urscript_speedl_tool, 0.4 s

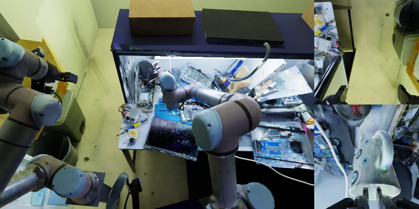R 45 836 773, -6 64 76, -100 0 -7, 16. L -389 578 488, 2 89 46, -100 -1 6, 87. Camera 992, 2 84 54, 100 -2 0

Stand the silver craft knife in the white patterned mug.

speedl(in_tool([-0.060, -0.070, -0.166, -0.01, -0.58, 0.00]), a=5) # right
rq_move(154) # right
speedl(in_tool([0.000, 0.000, 0.000, 0.00, 0.00, 0.00]), a=5) # left
rq_move(1) # left
